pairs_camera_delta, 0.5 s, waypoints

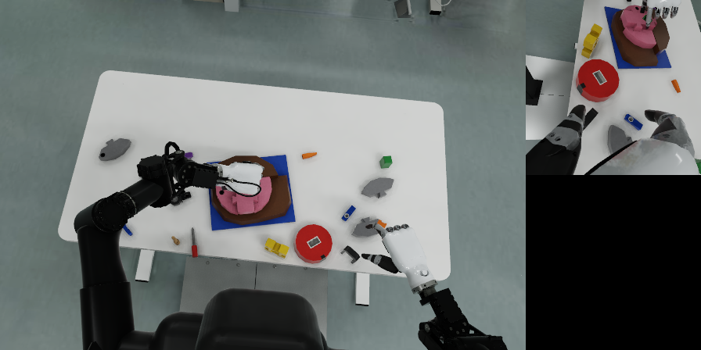R 260 165 1058, -63 -5 78, 9 -100 0, 61, tips 20 115 191, 21 191 203, -4 127 155, -24 136 149, -45 144 144. L -56 31 1220, -2 34 94, 99 -11 6, 46, tips 7 99 201, 6 178 215, 23 124 157, 41 135 149, 59 146 140. Camera 1223, 2 -34 -94

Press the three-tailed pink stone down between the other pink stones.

R: position x=+0 y=+0 z=+0 rotation rx=+0.4 ry=-0.2 rz=+0.0 grip=+3 thumb thumb_x=-1 thumb_y=+1 thumb_z=+0 index index_x=+0 index_y=-1 index_z=+0 | L: position x=-1 y=+1 z=+1 rotation rx=-0.1 ry=+0.0 rz=-0.4 grip=+14 thumb thumb_x=-1 thumb_y=-2 thumb_z=+0 index index_x=-2 index_y=+4 index_z=+0
